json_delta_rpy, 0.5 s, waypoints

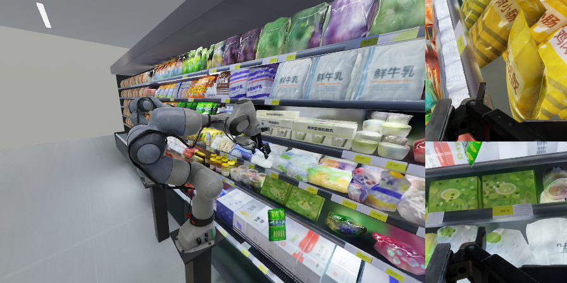R 351 -428 671, 47 -2 -88, 3 100 -1, 88. L 404 645 610, 38 85 -35, 88 -23 41, 88. Camera -353 -946 993, 56 78 -27, 81 -58 0

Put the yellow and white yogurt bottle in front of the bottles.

{"left": {"position": {"x": -6.9, "y": -121.0, "z": -2.0}, "rotation": {"roll": -14.5, "pitch": -28.5, "yaw": 11.4}}}
